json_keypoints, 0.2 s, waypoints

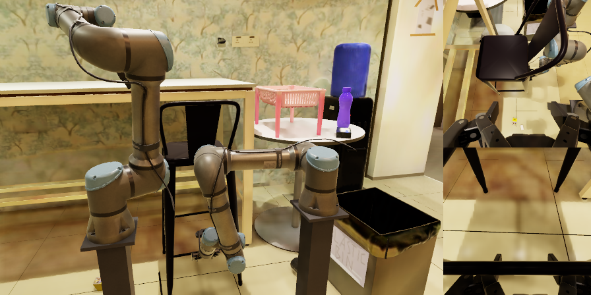R 343 26 200, 60 2 -80, 4 -100 1, 76. L 412 314 1075, 0 -44 -90, -100 -1 0, 87. Camera -903 191 1160, 94 -20 -28, -21 -98 -1
{"right": {"points": [271.4, 23.5, 296.2, 341.4, 73.6, 199.8, 345.3, -22.6, 200.6]}, "left": {"points": [411.1, 367.3, 1183.2, 358.1, 314.0, 1075.5, 465.0, 315.0, 1075.5]}}

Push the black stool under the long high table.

{"right": {"points": [288.2, 23.8, 296.1, 358.6, 73.6, 199.9, 362.2, -22.0, 200.6]}, "left": {"points": [411.1, 367.3, 1183.1, 357.9, 313.9, 1075.4, 465.1, 314.9, 1075.3]}}
